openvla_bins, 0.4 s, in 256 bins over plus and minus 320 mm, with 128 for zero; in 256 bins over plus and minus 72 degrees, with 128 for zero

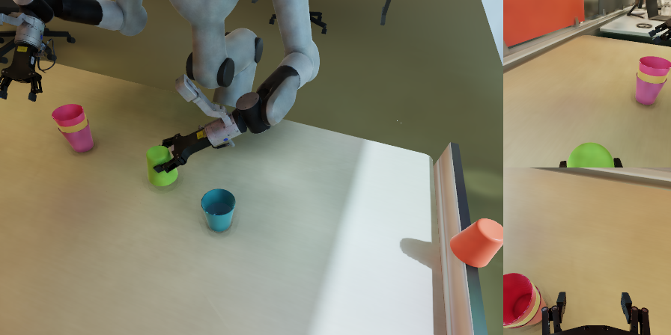R -613 -193 787, -8 99 -14, -100 -8 1, 69. L -224 -24 740, -91 39 15, -19 -71 67, 61. Camera 619, 5 -70 -72

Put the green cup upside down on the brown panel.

128 128 128 128 128 128 255 130 106 105 128 129 128 196
